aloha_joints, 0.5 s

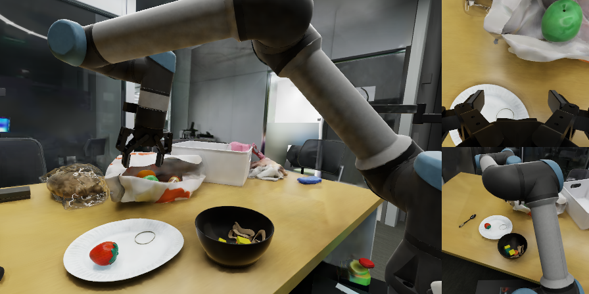R joints -332 -134 -57 111 -89 -147, 613 167 155, 15 7 -99, -9 -99 -8, 85. Camera 89 485 281, 62 -77 -11, -77 -63 6
[-5.802, -2.333, -1.000, 1.930, -1.561, -2.567, 1.00]

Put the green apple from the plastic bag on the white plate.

[-6.021, -2.535, -0.723, 1.978, -1.617, -2.837, 1.00]
